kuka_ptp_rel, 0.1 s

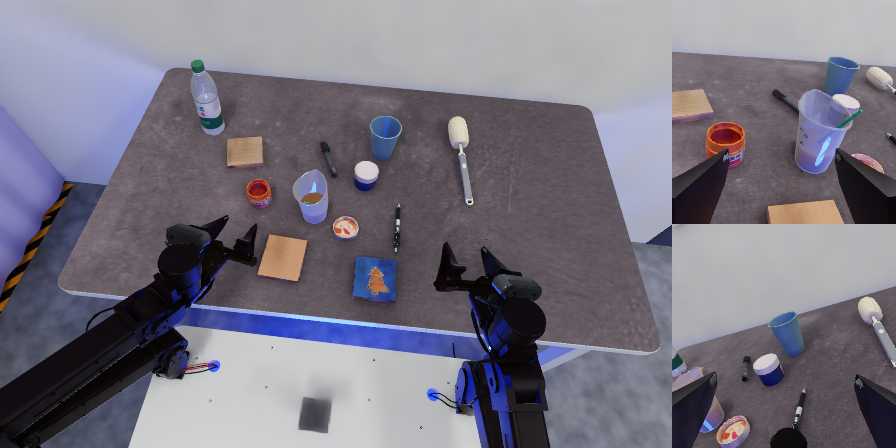R joints 8 5 14 -13 -8 23, 224 -251 211, 96 27 -8, 22 -89 -40, 91. L joints -33 29 14 3 -15 -13, 249 195 175, 93 -30 -21, -27 -95 17, 69. Camera -159 -29 879, 52 3 -85, 11 -99 3

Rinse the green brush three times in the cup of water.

L: PTP_REL {A1 -1.73, A2 4.89, A3 1.97, A4 1.25, A5 -0.91, A6 1.58}
L: GRIP(58.0)
